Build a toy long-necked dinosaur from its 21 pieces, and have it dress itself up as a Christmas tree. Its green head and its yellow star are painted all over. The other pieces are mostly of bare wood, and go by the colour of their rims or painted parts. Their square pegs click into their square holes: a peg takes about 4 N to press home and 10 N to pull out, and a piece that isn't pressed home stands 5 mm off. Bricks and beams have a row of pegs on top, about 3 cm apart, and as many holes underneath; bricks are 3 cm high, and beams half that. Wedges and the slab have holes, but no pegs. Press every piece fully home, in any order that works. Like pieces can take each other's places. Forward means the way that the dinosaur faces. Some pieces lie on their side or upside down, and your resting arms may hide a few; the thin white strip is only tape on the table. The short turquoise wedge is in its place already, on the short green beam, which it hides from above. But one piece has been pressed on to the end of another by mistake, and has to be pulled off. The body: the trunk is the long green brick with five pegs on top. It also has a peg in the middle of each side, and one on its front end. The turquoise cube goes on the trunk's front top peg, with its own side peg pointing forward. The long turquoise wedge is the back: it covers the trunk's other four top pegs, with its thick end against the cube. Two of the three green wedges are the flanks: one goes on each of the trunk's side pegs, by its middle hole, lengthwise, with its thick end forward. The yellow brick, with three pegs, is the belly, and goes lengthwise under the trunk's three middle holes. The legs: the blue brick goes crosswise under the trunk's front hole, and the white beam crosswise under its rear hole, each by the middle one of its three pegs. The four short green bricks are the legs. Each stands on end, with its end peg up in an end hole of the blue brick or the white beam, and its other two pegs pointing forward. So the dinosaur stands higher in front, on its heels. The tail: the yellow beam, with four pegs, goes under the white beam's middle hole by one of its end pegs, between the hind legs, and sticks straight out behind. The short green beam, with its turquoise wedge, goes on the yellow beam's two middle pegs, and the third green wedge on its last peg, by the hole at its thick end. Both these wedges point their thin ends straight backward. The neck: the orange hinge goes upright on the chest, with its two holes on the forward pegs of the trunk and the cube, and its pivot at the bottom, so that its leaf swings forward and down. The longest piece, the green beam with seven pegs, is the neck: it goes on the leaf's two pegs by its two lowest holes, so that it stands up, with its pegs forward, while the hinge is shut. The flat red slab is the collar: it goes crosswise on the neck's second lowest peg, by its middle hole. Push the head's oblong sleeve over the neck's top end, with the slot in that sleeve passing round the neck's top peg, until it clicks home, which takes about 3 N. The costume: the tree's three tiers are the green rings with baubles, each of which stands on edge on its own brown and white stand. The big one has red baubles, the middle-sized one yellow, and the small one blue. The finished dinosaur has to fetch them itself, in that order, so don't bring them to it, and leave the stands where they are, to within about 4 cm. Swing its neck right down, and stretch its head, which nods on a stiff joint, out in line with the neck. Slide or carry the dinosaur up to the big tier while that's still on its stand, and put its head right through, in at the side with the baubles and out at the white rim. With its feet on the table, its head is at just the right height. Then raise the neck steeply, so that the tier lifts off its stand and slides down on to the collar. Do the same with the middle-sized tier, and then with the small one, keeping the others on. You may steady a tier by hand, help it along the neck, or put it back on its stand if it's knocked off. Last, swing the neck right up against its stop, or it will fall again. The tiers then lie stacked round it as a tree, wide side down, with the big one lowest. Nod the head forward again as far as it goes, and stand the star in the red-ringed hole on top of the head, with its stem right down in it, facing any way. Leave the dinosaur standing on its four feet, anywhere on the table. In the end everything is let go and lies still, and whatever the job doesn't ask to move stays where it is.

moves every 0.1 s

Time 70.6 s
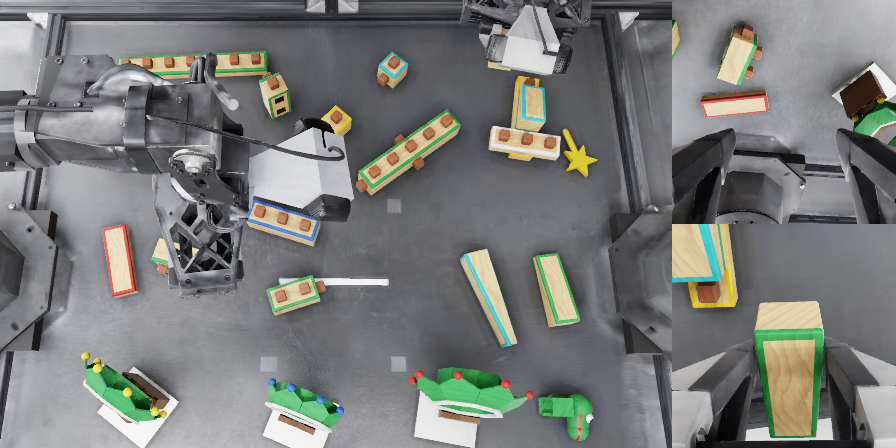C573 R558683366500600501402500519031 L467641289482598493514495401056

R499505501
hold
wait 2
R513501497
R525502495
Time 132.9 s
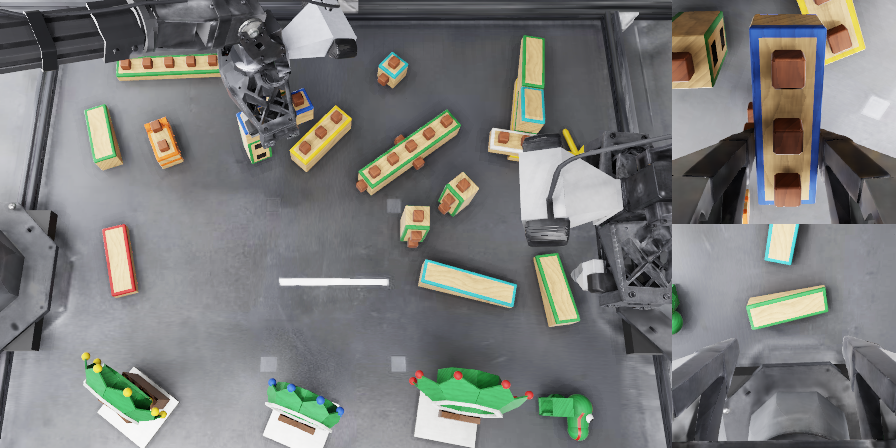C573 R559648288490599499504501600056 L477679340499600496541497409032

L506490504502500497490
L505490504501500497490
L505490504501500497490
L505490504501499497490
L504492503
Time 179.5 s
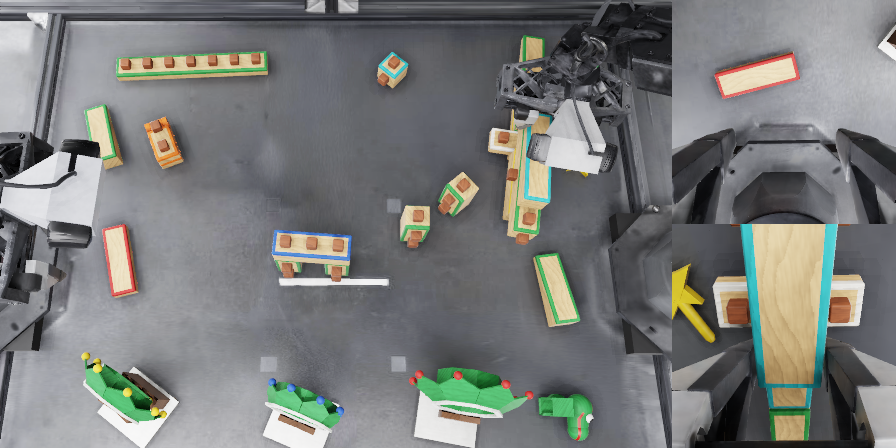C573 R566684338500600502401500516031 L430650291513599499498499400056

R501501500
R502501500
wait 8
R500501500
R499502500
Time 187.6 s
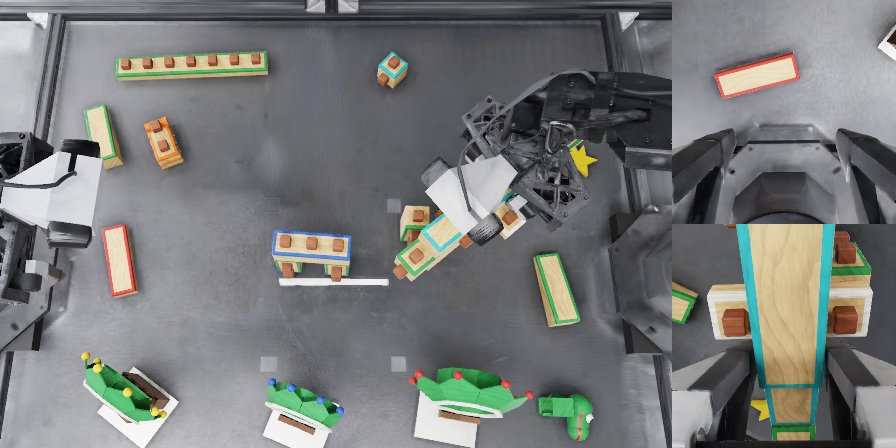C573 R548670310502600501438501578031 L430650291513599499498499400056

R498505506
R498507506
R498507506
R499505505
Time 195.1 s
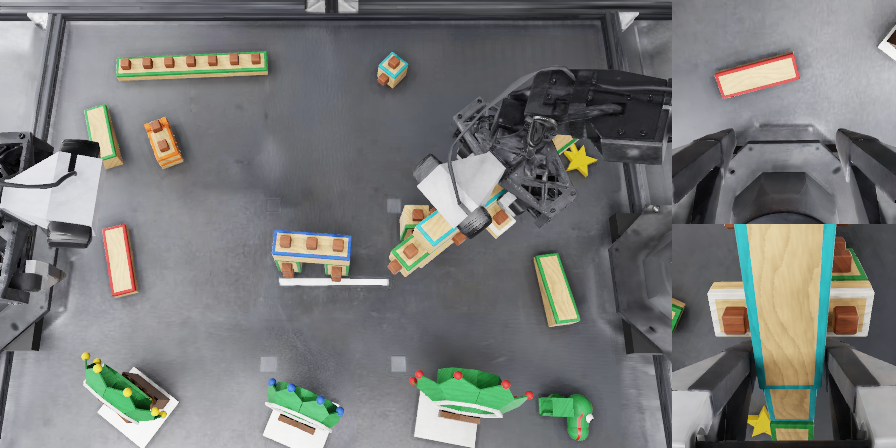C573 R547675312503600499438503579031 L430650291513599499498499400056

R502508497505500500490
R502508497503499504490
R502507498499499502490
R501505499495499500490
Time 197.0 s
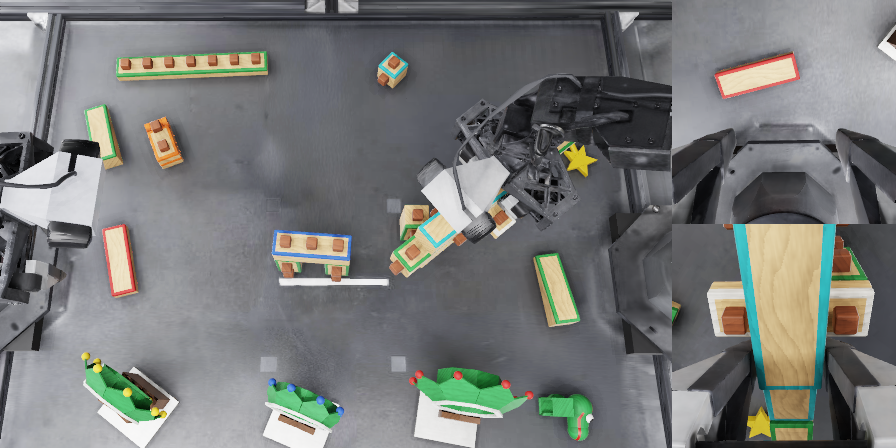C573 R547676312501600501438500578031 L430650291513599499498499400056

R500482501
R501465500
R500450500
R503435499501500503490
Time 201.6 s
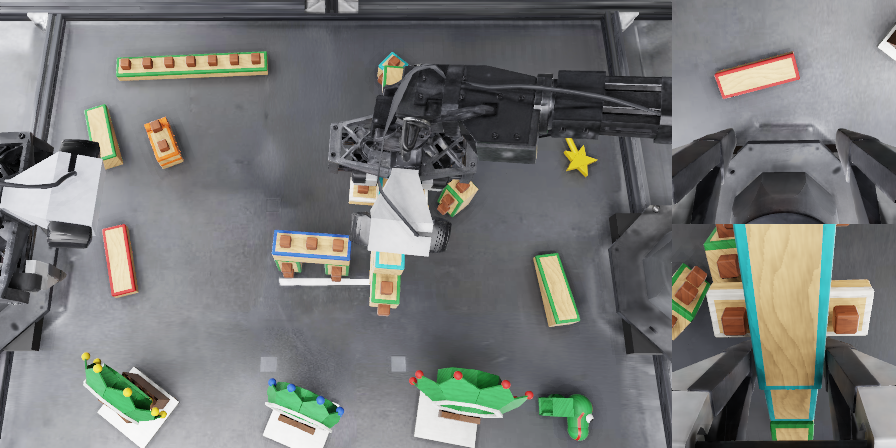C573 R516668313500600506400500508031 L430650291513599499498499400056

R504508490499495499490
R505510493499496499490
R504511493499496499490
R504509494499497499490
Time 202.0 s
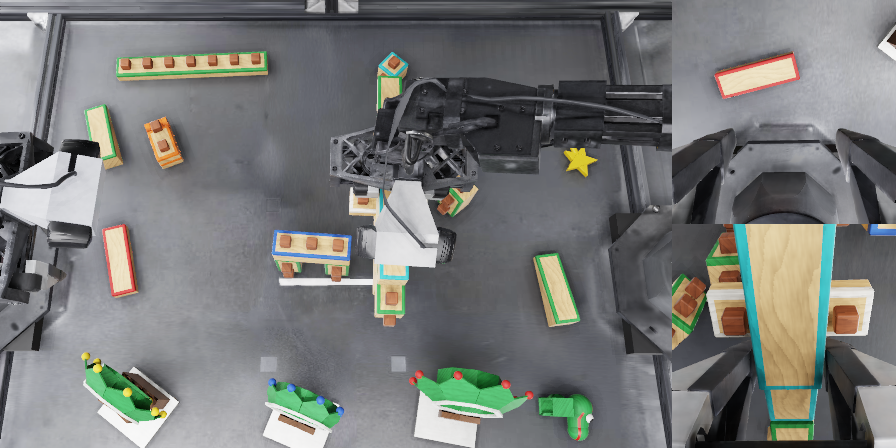C573 R516669311499600505400499504031 L430650291513599499498499400056

R505509496
R507511499
R508511500
R507510501
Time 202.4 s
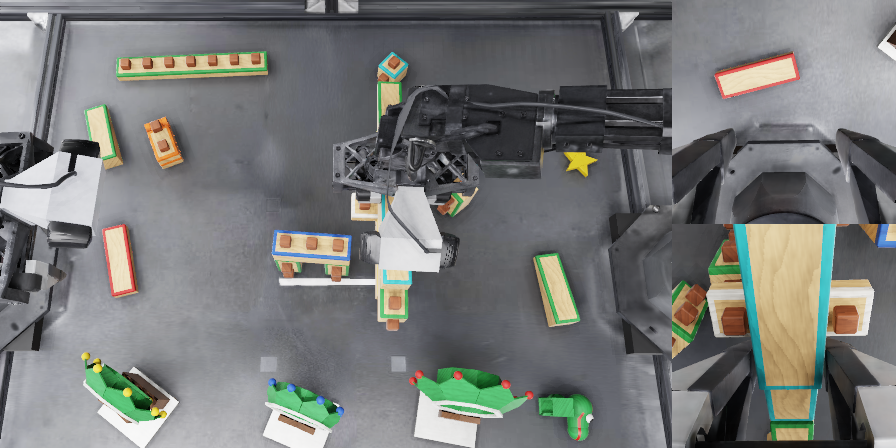C573 R517671310499600505400499503031 L430650291513599499498499400056

R506508501
R505505502
R505505502
R505505502
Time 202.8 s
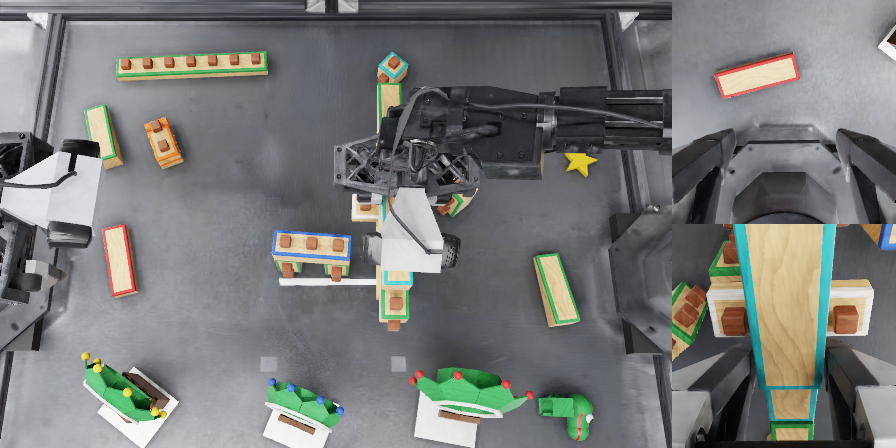C573 R517672310499600505400499503031 L430650291513599499498499400056

R505505501
R504504501
R503502501
R502502501
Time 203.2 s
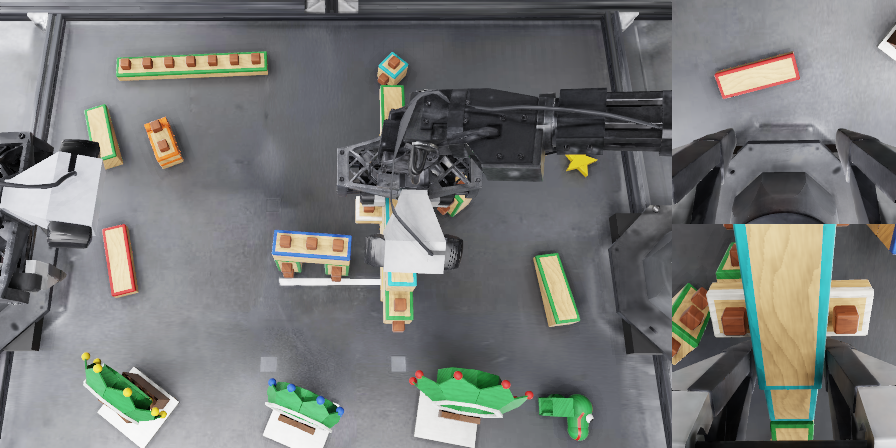C573 R518673310500600505400500502031 L430650291513599499498499400056

hold
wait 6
R500501500
R500502500
R500503500
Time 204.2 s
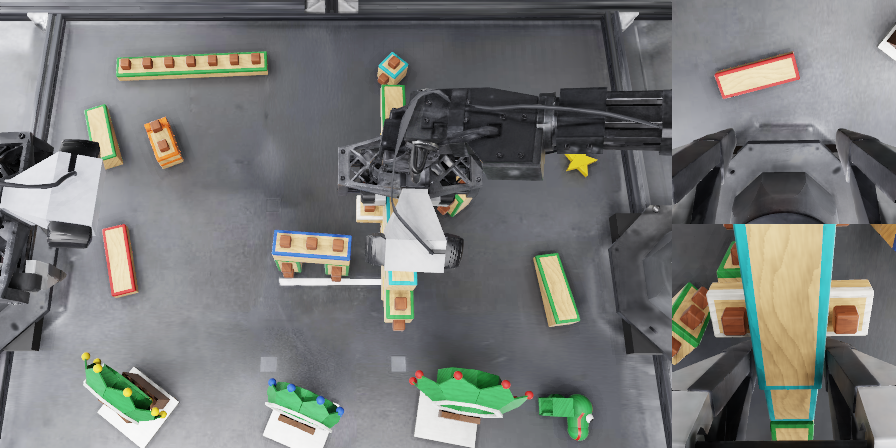C573 R518673310500600505400500502031 L430650291513599499498499400056

R500504500
R499504500
R500505500
R500506500
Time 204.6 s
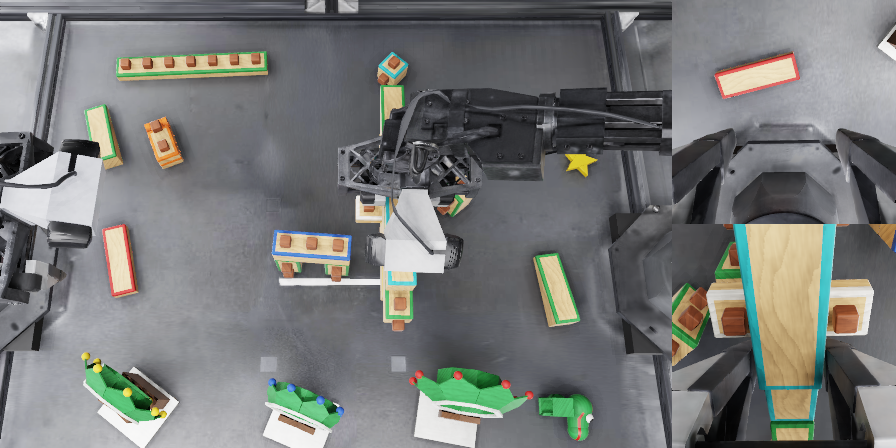C573 R518673310499600505400499502031 L430650291513599499498499400056

R500507500
R501507500
R501507500
R501507500
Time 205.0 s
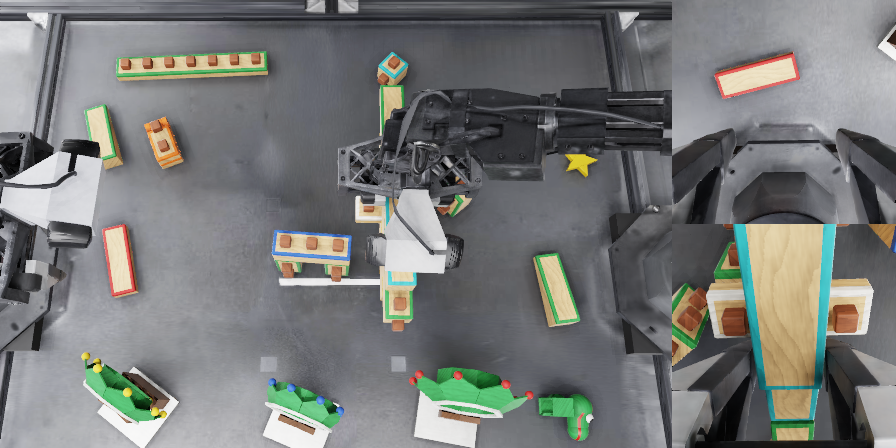C573 R518673310499600505400499502031 L430650291513599499498499400056

R501506500
R501507500
R501507500
R501506500
R501506500
R501507500
R501506500
R501498500
R501490500
R501493499
R498497498501501501490
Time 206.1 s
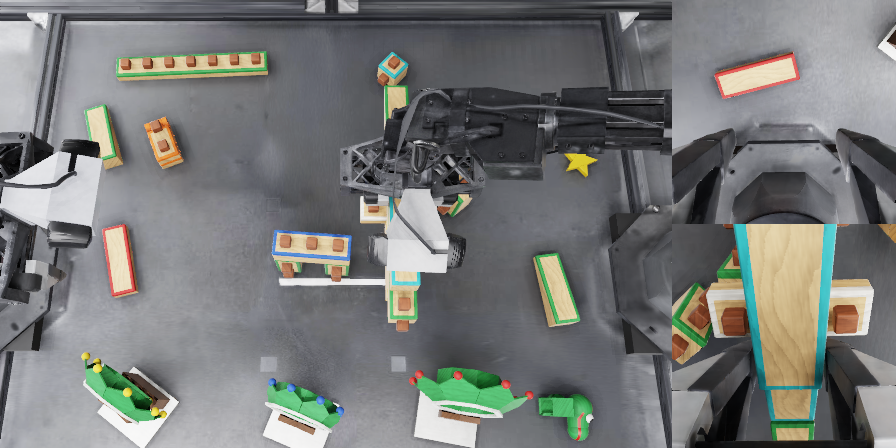C573 R519673310501600504400501502031 L430650291513599499498499400056

R497501497
R498501497
R499500497
R500499497
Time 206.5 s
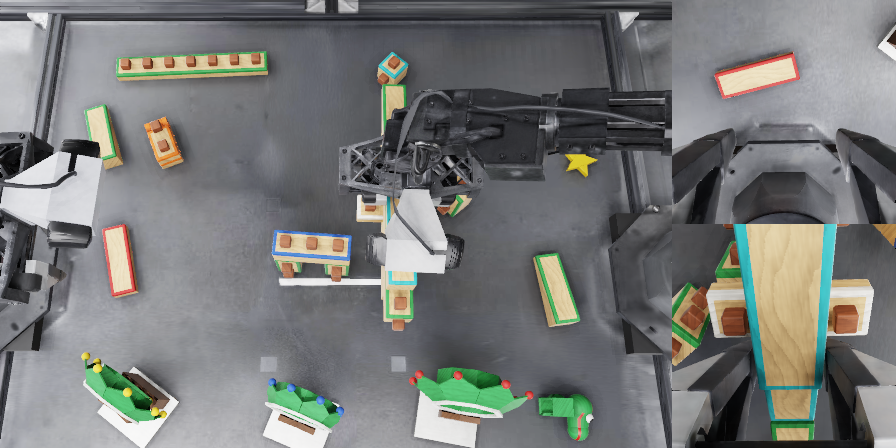C573 R518673310500600505400499503031 L430650291513599499498499400056

R500500497
R500500497
R500500497
R500499497
R500500497
R500500498
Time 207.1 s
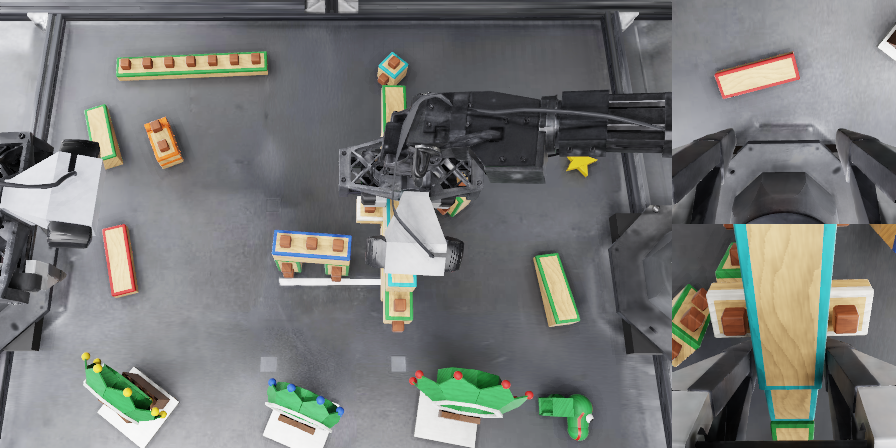C573 R518673310499600505400499503031 L430650291513599499498499400056

hold
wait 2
R500497499
R501496499
R501497498
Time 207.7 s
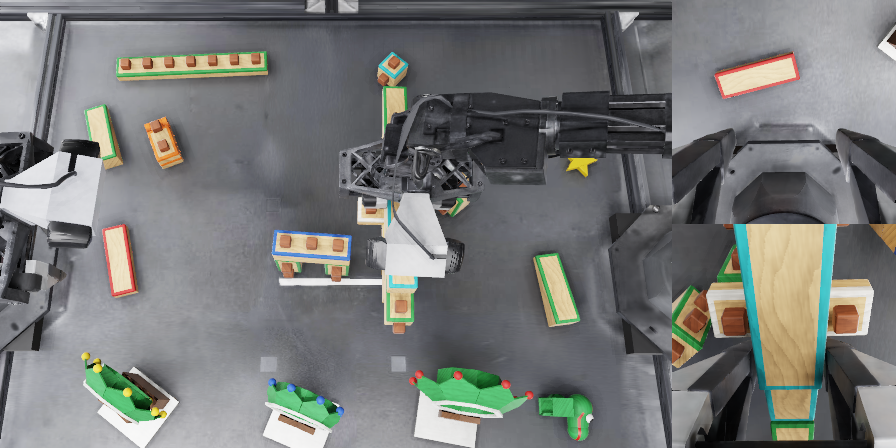C573 R518673309500600505400500503031 L430650291513599499498499400056

R500498500
R500500500
R499500501
hold
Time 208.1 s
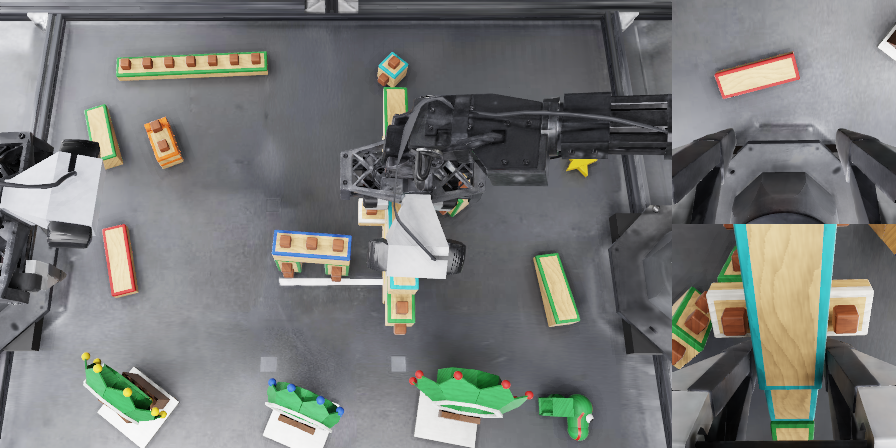C573 R519673309500600505400500503031 L430650291513599499498499400056

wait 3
R501498501
R501496502
R501497502
R500498503
R499499503
R500500502
hold
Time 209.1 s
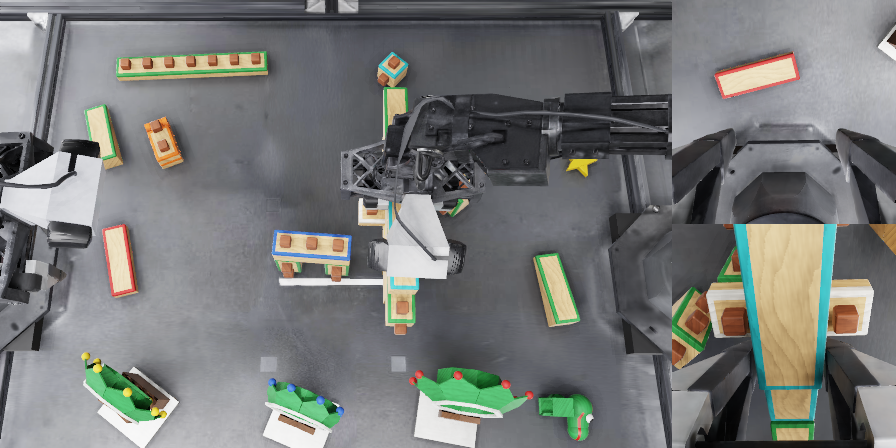C573 R519673309500600505400500503031 L430650291513599499498499400056

hold
R500501502
R500500503
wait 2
R501500502
R501500504
R501502503
R501503503
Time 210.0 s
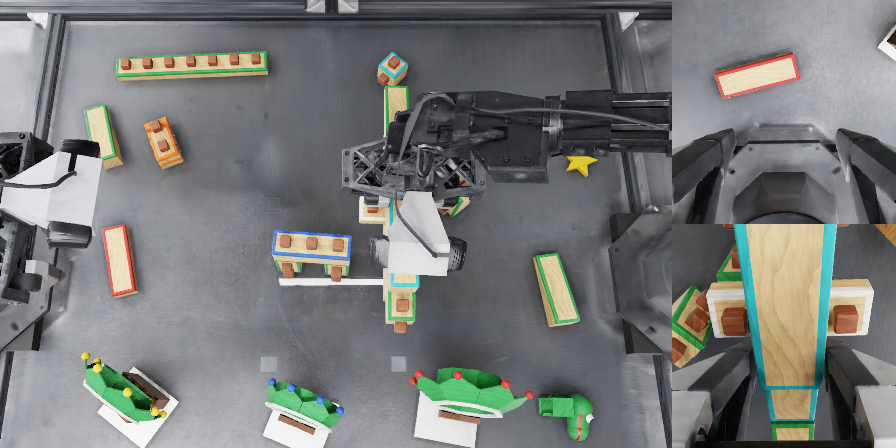C573 R519673310500600505400500504031 L430650291513599499498499400056

R500503501
R499503500
R499503500
R499504500
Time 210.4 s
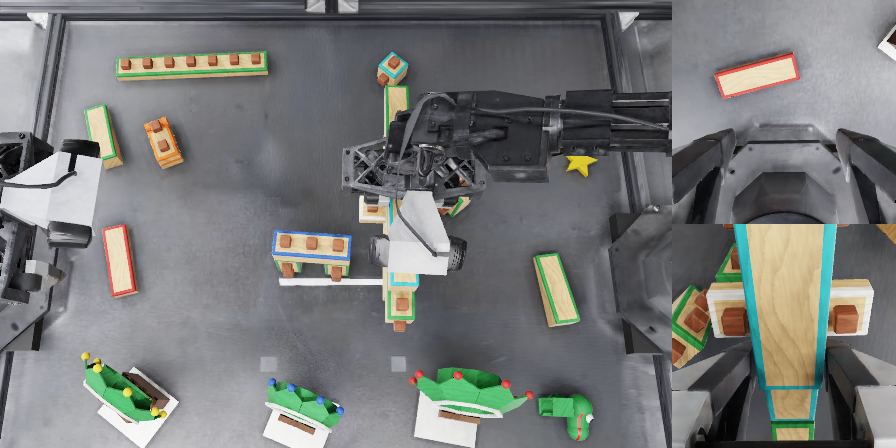C573 R519674310499600505400499504031 L430650291513599499498499400056

R500505500
R500505500
R500504500
R500504500
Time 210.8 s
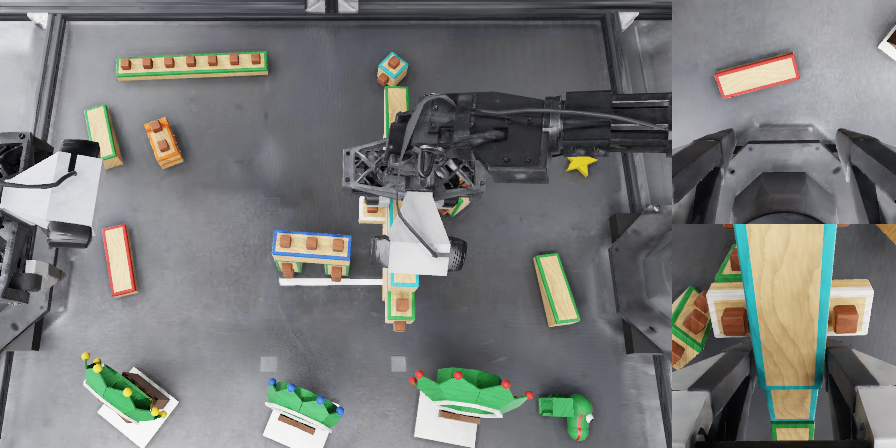C573 R519674310499600505400499504031 L430650291513599499498499400056

R499504500
R500504500
R500502500
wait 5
R500503499
R501506499
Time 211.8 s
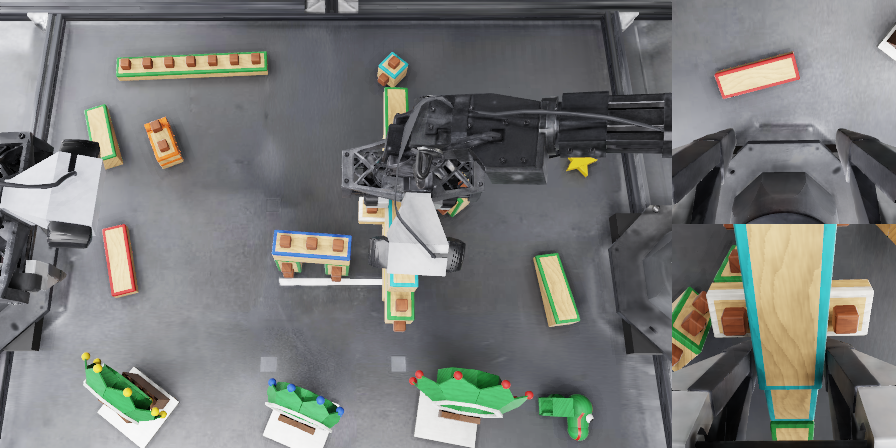C573 R519675310499600505400499503031 L430650291513599499498499400056

R501508499
R502509499
R504509498
R505511498499501499490
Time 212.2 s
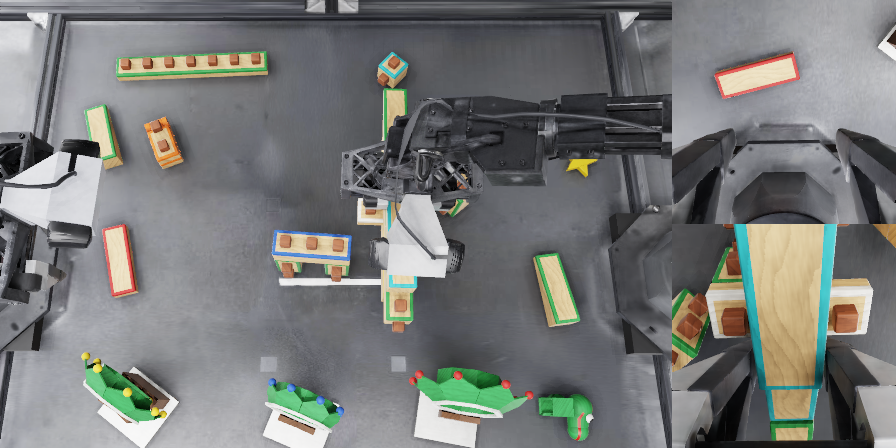C573 R519676310498600506400498503031 L430650291513599499498499400056

R504511498
R504510499497501498490
R504510499495501498490
R504511498497501496490
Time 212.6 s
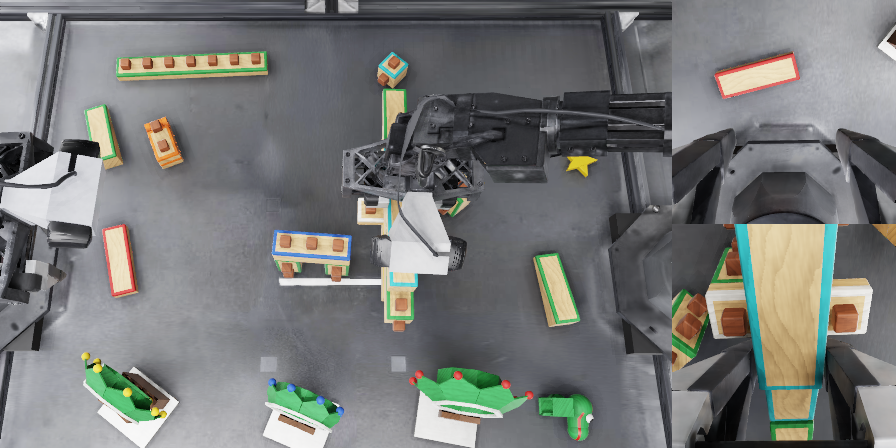C573 R519676310497600504400497503031 L430650291513599499498499400056

R503511497500501494490
R504511496503501496490
R504509496505501499490
R506509498501501502490
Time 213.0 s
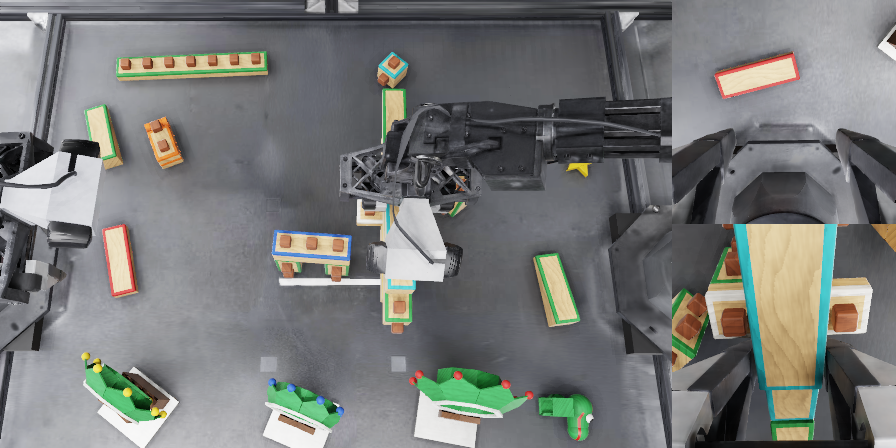C573 R518676310498600508400498503031 L430650291513599499498499400056

R507509499497501503490
R504509499496501500490
R503510498495501496490
R503511498497501495490
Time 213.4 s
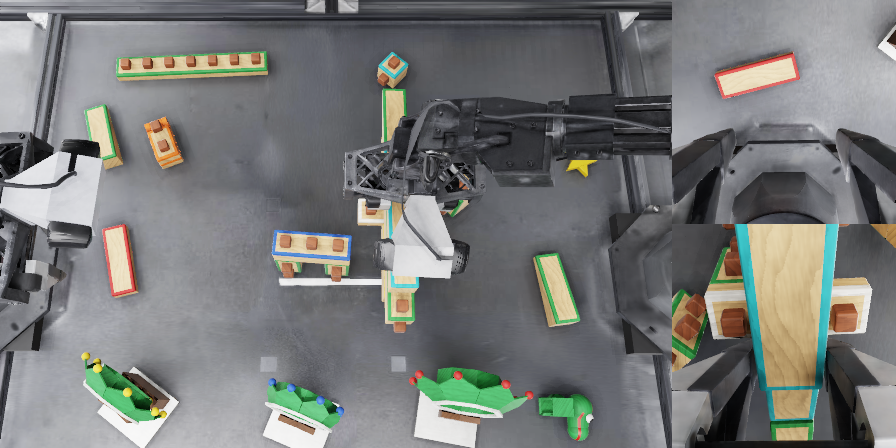C573 R519676310496600506400496502031 L430650291513599499498499400056

R504510498499502496490
R505510497499502497490
R504509498499502497490
R504509498499502497490
R504509498499501497490
R505510498499501497490
R505510498499501497490
R505510498499501497490
R504509497499501497490
R502499499
R500489501500501498490
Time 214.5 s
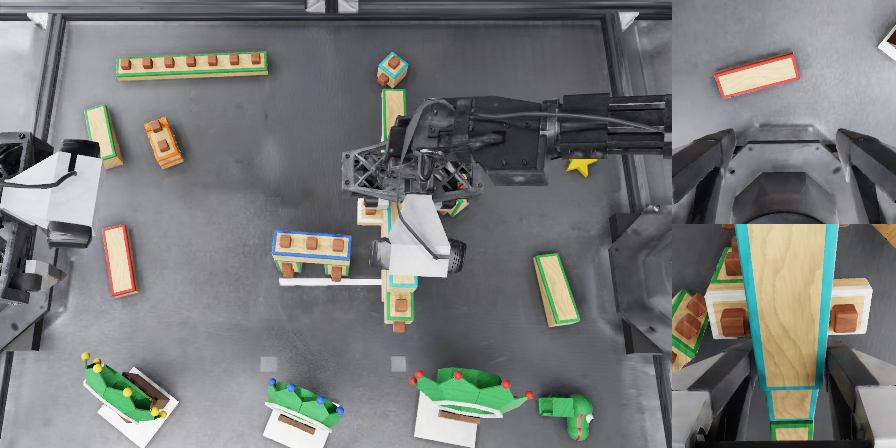C573 R519676310499600505400498503031 L430650291513599499498499400056

R500471500
R496451501
R496441501500502503490
R498438499500503504490
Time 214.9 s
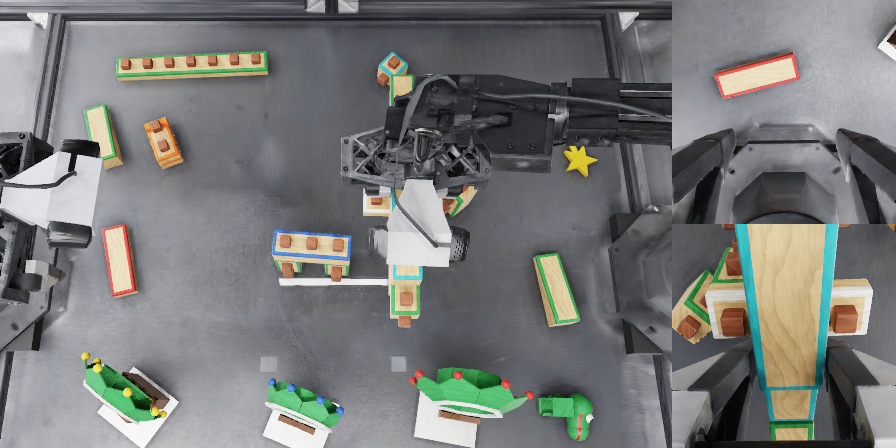C573 R520665310503600505400503504031 L430650291513599499498499400056

R511446498501511504490
R521454496501518504490
R539465494501531504490
R555476492501540503490
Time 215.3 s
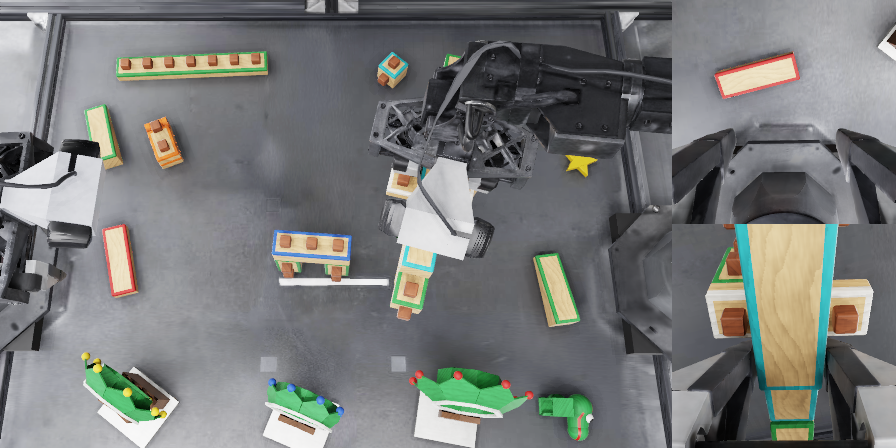C573 R529653309503600505405501532031 L430650291513599499498499400056

R561489492501543502490
R561497492502542502490
R548510495502534502490
R536519497502526501490
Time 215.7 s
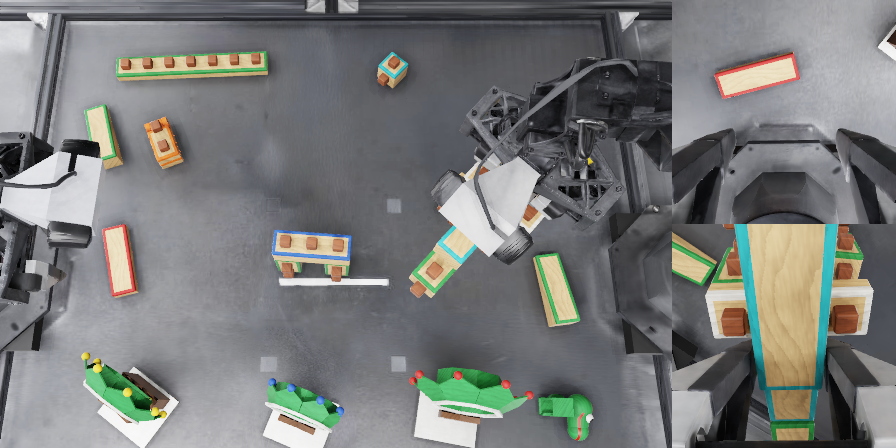C573 R548654306506600506430500572031 L430650291513599499498499400056

R520531499501516501490
R510538500500509502490
R505535500500504502490
R503529500
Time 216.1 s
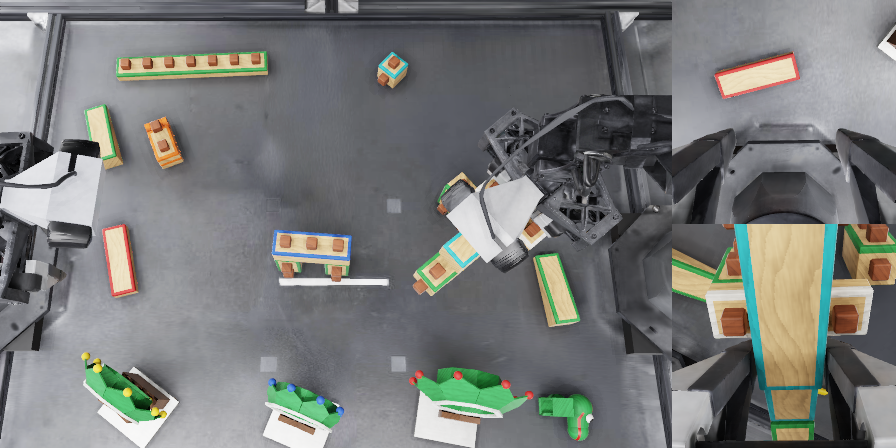C573 R553666305505600506438498578031 L430650291513599499498499400056

R501517501
R500508501
R500503501
hold
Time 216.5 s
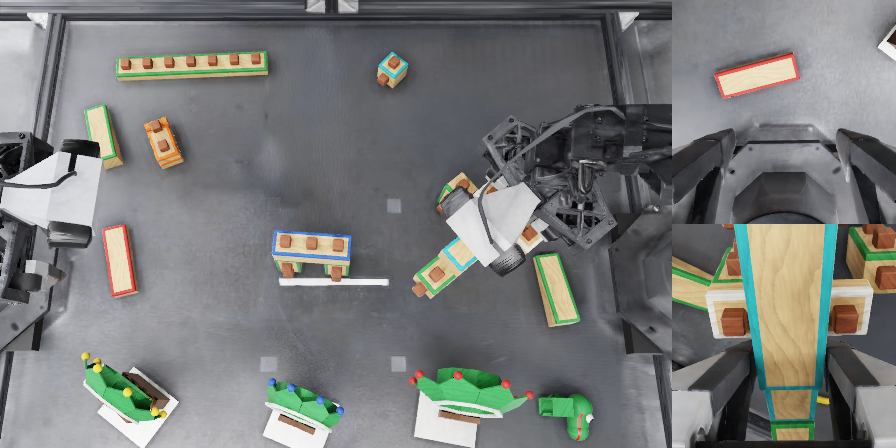C573 R553668305505600506437498578031 L430650291513599499498499400056

hold
hold
hold
hold
